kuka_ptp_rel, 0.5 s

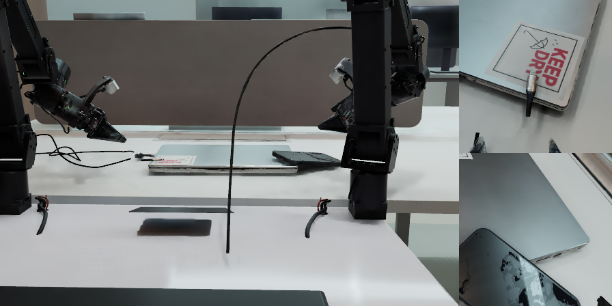R joints -30 79 42 -37 -66 -94, 284 -283 122, 52 75 -42, 86 -43 29, 88. L joints 0 74 31 -16 50 54, 262 176 80, 32 -77 -55, -92 -38 0, 35. Camera -886 -97 292, 98 3 -21, 3 -100 0

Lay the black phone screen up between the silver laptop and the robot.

R: PTP_REL {A1 6.52, A2 14.86, A3 17.66, A4 -22.52, A5 9.18, A6 -23.73}
L: PTP_REL {A1 -1.30, A2 2.70, A3 2.30, A4 -2.62, A5 -0.02, A6 2.57}
L: GRIP(31.3)
